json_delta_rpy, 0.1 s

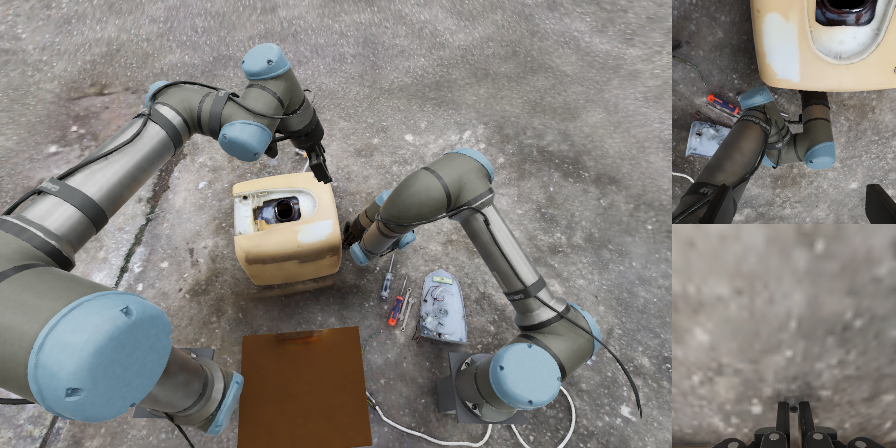R 535 -39 15, -12 45 -88, -97 -25 0, 8. L 448 23 591, 6 -30 -95, 98 21 0, 87. Camera -109 -5 1257, 51 0 -86, 2 -100 1

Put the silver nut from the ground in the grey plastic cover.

{"right": {"position": {"x": 0.0, "y": -0.5, "z": 0.5}, "grip": 0.00}}
